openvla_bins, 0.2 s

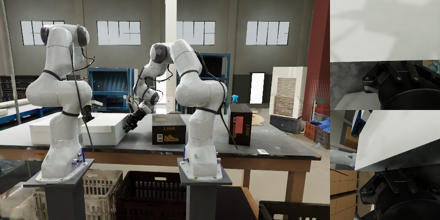R -261 131 1356, -57 70 -43, 9 57 82, 44. L -489 130 1373, 36 93 -11, -9 -8 -99, 44. Camera 437, 0 -98 -19

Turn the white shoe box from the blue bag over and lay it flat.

128 132 128 128 128 127 126 128 132 129 128 128 128 128
